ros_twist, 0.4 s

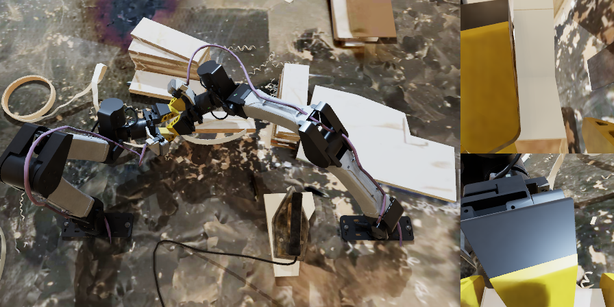R 289 191 121, -25 91 -34, 93 13 -35, 80. L 285 183 103, 33 -91 -24, -38 10 -92, 60. Camera -179 6 962, 39 1 -92, 1 -100 -1

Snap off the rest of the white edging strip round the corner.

right_twist: {linear: {x: 0.000, y: 0.000, z: 0.001}, angular: {x: 0.00, y: 0.00, z: 0.00}}
right_gripper: {position: 0.039}
left_twist: {linear: {x: 0.000, y: 0.000, z: -0.001}, angular: {x: 0.00, y: 0.00, z: 0.00}}
left_gripper: {position: 0.060}
